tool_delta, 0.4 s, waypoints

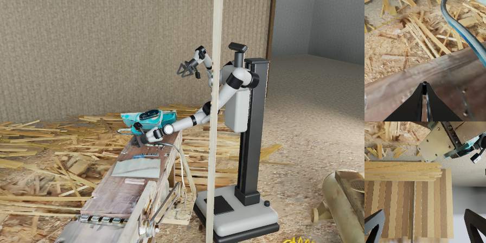R -10 446 2144, -75 60 -26, 34 2 -94, 89. L -298 799 1799, -77 48 43, 51 5 86, 4. Camera 818, 0 34 94, 100 0 0

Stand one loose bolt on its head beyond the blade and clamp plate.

L497501500500500500517
